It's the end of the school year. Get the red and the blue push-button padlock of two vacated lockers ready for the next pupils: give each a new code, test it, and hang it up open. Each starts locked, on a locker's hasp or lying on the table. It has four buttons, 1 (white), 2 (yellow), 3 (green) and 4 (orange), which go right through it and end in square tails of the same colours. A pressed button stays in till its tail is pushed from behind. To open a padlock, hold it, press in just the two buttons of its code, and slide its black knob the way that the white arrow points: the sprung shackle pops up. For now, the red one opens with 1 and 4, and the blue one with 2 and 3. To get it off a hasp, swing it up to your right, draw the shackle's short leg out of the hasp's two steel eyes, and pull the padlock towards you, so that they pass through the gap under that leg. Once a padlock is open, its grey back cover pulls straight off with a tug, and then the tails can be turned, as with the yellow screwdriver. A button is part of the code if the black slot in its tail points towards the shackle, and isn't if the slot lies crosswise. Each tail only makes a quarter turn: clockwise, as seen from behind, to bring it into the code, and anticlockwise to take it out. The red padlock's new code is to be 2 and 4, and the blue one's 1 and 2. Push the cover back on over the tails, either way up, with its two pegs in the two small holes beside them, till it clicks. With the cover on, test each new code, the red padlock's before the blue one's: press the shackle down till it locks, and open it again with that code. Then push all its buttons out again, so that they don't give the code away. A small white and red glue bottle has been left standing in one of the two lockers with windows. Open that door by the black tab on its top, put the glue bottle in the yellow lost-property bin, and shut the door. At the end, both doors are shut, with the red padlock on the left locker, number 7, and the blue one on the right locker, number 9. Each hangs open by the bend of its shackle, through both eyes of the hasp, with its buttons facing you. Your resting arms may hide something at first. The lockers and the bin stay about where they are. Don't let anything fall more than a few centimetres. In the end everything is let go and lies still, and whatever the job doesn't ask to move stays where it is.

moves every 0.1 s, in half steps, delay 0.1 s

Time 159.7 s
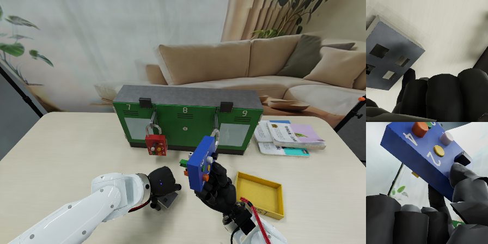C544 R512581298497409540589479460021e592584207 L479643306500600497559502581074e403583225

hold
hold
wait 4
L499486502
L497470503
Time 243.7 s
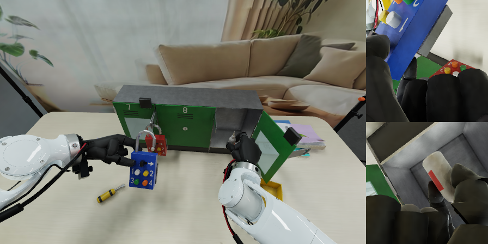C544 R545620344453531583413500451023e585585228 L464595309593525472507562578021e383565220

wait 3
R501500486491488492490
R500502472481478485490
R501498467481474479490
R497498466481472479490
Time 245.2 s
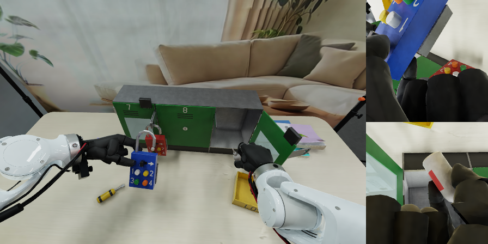C544 R547622325448576539446506416023e610559229 L464595309593525472507562578021e383565220

R512506463484480472490
R512504466486480470490
R512506466484480472490
R514506467486482470490
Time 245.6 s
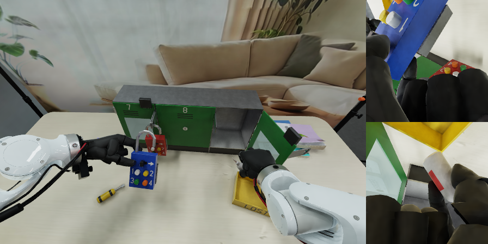C544 R550623317461589522460505409023e614551230 L464595309593525472507562578021e383565220

R515508469487482469490
R516508471486484470490
R519508474484486469490
R519506477485486467490
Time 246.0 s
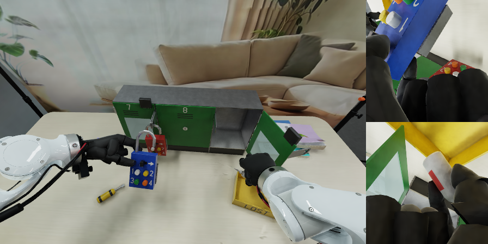C544 R554625311481598508472503404023e615547232 L464595309593525472507562578021e383565220

R519508480485484467490e495500512
R521508481485486467490e494504511
R521508484487490471490
R515506489489490475490
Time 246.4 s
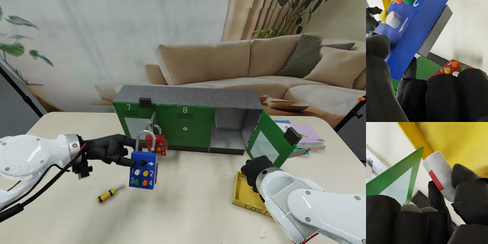C544 R559627306505600497482498402023e614546235 L464595309593525472507562578021e383565220

R514506493491492480490
R508504499496496489490
R508504499498496490490
R513504497494496485490
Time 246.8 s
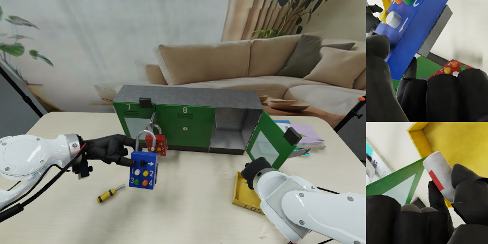C544 R561628305517598492486495401023e612545238 L464595309593525472507562578021e383565220

R513506497493496484490
R513504500494496485490
R511504499495496488490
R506502499498498493490
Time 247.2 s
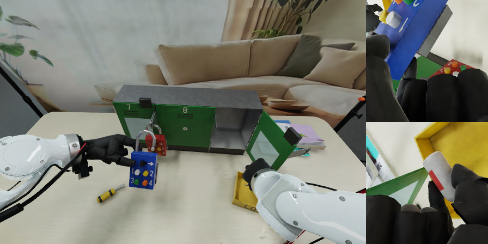C544 R564629304528595488488492401023e611546240 L464595309593525472507562578021e383565220

hold
hold
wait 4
R502524501
R502546501
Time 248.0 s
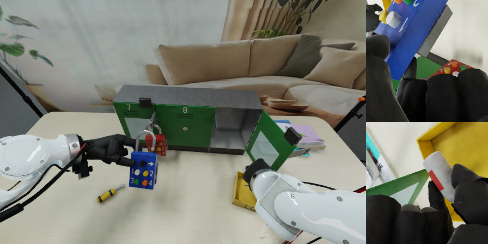C544 R564629304530595489488492401023e611546241 L464595309593525472507562578021e383565220

R501540496
R501534496
R500534500
R501534496
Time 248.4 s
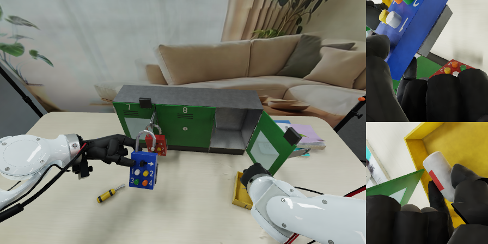C544 R564637305530595489488492401023e609549242 L464595309593525472507562578021e383565220

R500528497
R500522497
R500518497
R501512498
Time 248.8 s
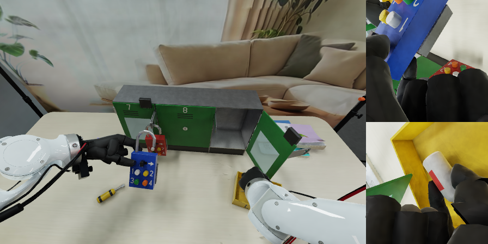C544 R564642304530595488488492401023e607551242 L464595309593525472507562578021e383565220

R500512500
R498514499
R500512497
R503506497499500502514
